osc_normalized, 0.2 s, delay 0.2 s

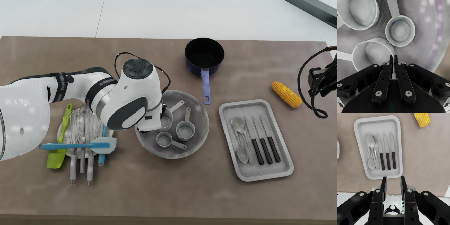R 450 -385 314, 0 0 -100, 7 -100 0, 27. L 454 55 53, 1 -5 -100, -79 61 -4, 5. Camera 143 -4 790, 45 1 -89, 3 -100 0

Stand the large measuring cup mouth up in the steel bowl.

[0.000, 0.000, 0.000, 0.000, 0.000, 0.000, 0.37, 0.002, 0.003, -0.003, -0.001, 0.004, 0.010, 0.46]
